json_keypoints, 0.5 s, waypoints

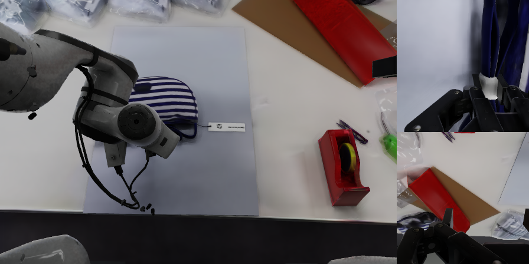R 354 -345 409, 52 1 -85, -3 100 0, 88. L 424 165 33, 40 11 -91, 89 19 41, 25. Camera -6 -4 867, 46 2 -89, 1 -100 -2
{"right": {"points": [291.6, -346.5, 511.5, 356.1, -399.0, 409.5, 352.7, -291.0, 409.0]}, "left": {"points": [376.6, 152.2, 142.2, 443.9, 169.6, 41.9, 404.2, 161.2, 23.6]}}

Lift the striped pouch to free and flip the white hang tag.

{"right": {"points": [291.6, -346.5, 511.5, 356.2, -399.4, 409.6, 352.7, -290.6, 409.0]}, "left": {"points": [377.7, 151.0, 139.8, 433.0, 163.2, 33.5, 415.0, 159.2, 25.6]}}
